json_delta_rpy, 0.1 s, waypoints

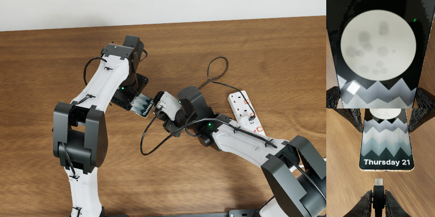R 327 42 97, 40 66 -64, 85 -53 -1, 9. L 395 134 81, -2 1 -100, 86 -52 -2, 72. Camera 10 26 902, 39 1 -92, -4 -100 -3

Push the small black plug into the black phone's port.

{"right": {"position": {"x": 4.1, "y": 1.8, "z": -14.0}, "rotation": {"roll": 0.2, "pitch": 0.9, "yaw": -0.5}, "grip": 0.00}, "left": {"position": {"x": 0.1, "y": -0.7, "z": 0.6}, "rotation": {"roll": 0.0, "pitch": 0.1, "yaw": 0.2}, "grip": 0.35}}
